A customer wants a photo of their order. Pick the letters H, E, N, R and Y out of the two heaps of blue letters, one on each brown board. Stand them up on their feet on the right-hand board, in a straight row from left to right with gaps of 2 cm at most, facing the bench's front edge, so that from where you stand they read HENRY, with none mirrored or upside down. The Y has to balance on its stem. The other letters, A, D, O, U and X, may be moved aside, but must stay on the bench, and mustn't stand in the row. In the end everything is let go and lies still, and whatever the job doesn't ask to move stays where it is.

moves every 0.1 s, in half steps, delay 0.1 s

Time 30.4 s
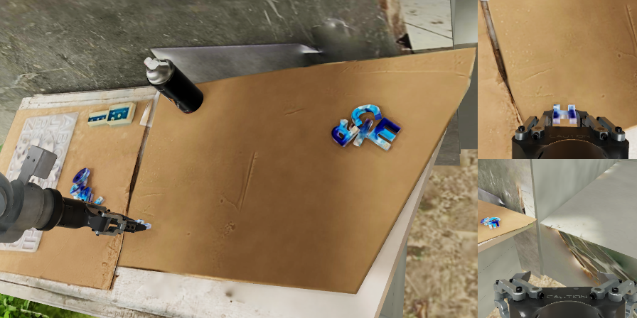C555 R592621265474558577594498533102e543571148 L367665309520598508587486454034e305537247

L498500502496498504490
L498500502494498506490
L498500504492498507490
L498500504490496507490e515472555
L494500508483492515490e528452594
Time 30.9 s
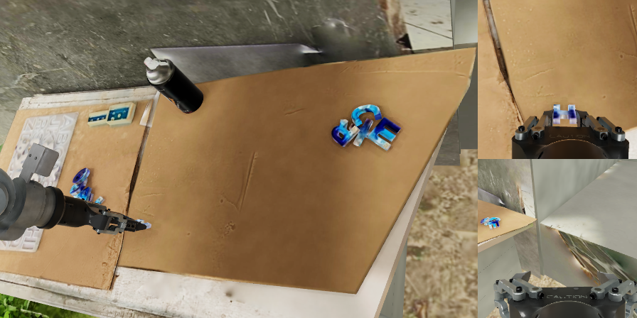C555 R592621265474558577594498533102e543571148 L367665309519598507588486455034e306537250

L485500511477486521490e546436627
L475498518468480532490e573412673
L458496527459474543490e605390713
L440492536455470553490e633372739
L417488545452468563490e662356755
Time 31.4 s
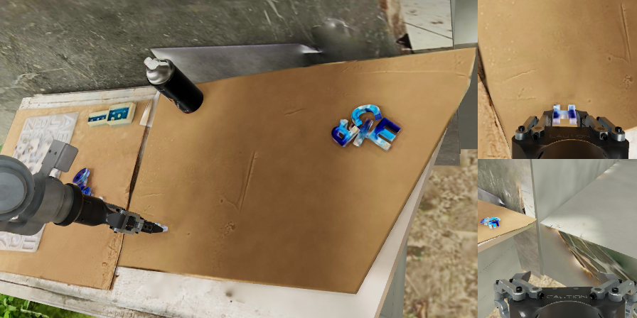C555 R592621265474558577594498533102e543571148 L376669307522598500589480459034e308539257

L392480553454468567490e674344750
L372470562464472568490e670334723
L500500500500500500490
L500500500500500500490
L504490502
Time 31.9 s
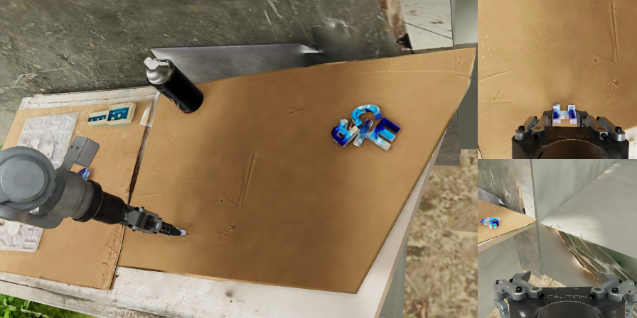C555 R592621265474558577594498533102e543571148 L384671305525597494589474462034e311541263

L492484495
L492484497
L488490501e501478510
L488494501e503480512
L488496503e503480512
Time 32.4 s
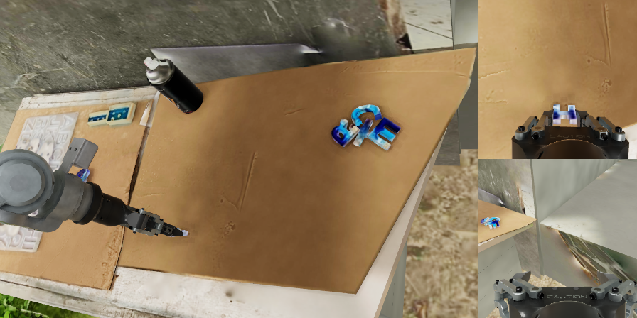C555 R592621265474558577594498533102e543571148 L385669304527596495589473462034e310542262

L488496503e503480512
L486488503497500508490
L488482501495500510490
L490476499495500510490
L486474499493498512490
L480474503493498516490e525438552
